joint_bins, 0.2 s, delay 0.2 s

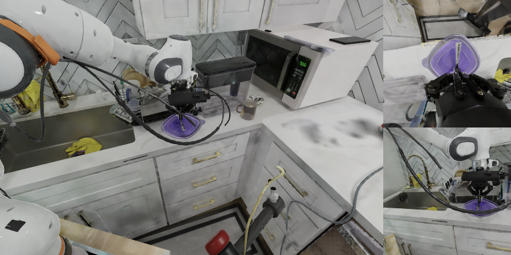R joints 4 13 -27 -109 13 124 -57, 584 -209 95, 8 6 -100, -46 89 2, 6. Camera -42 -430 588, 74 20 -64, 26 -97 -1

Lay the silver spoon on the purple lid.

128 129 128 128 129 129 128 0
